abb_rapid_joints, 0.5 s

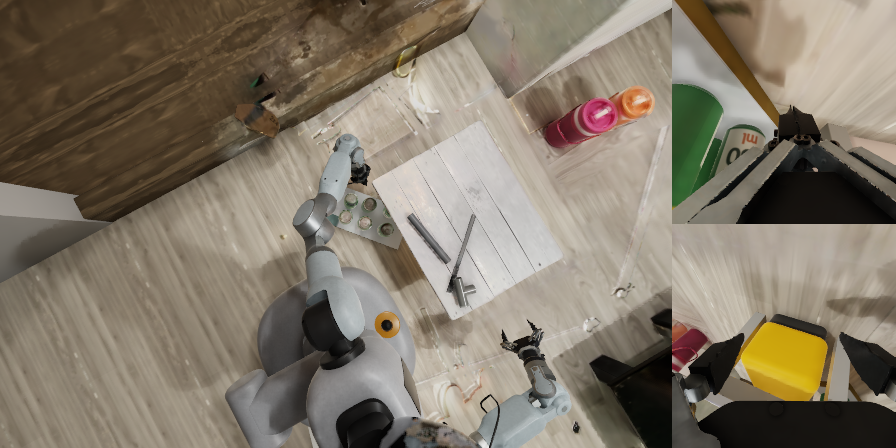R joints -42 60 18 75 145 -10 66, 534 -244 202, 32 43 -84, -93 -3 -37, 92. L joints 47 -52 -39 -33 -144 31 -70, 317 511 43, 12 -42 -90, 95 31 -3, 0. Camera 93 363 1501, 2 4 -100, 88 -48 0
T_ROB_R: MoveAbsJ [-42.3,59.7,18.0,75.3,144.9,-10.2,66.5], vmax, fine, tool0;
T_ROB_R: g_MoveTo 92.2;
T_ROB_L: MoveAbsJ [46.9,-52.1,-39.0,-33.0,-144.1,30.5,-70.2], vmax, fine, tool0;
T_ROB_L: g_MoveTo 0.0;

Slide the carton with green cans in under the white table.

T_ROB_L: MoveAbsJ [43.3,-54.0,-36.0,-30.5,-142.7,31.9,-69.7], vmax, fine, tool0;
